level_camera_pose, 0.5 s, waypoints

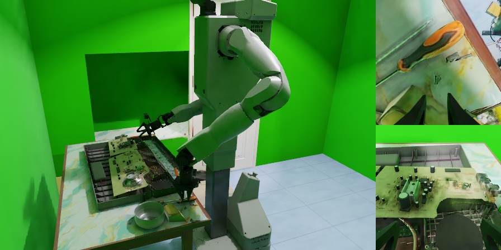R -315 675 1687, -88 38 -29, -32 -1 95, 89. L -9 738 1059, 0 100 0, 95 0 -31, 24. Base. Camera 791, 0 34 94, 100 0 0
R421669672412538471468499595089 L498685515500600500595500469024 B500500500

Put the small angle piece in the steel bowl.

L498688514500600499595500469025
